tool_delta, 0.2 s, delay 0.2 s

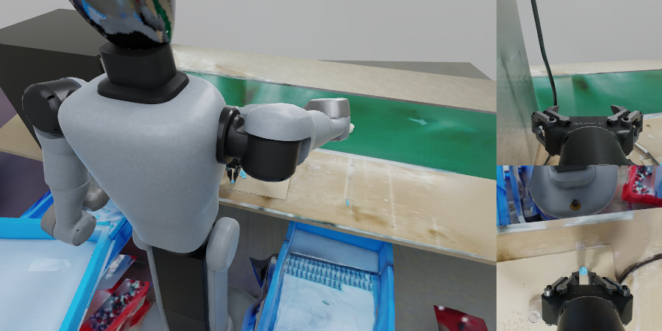R -64 848 816, -1 100 0, -92 -1 38, 16. L -235 674 1032, 39 29 87, 91 1 -41, 102. Camera 862, 0 68 73, 100 0 0

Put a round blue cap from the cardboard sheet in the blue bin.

R501498494500500500495
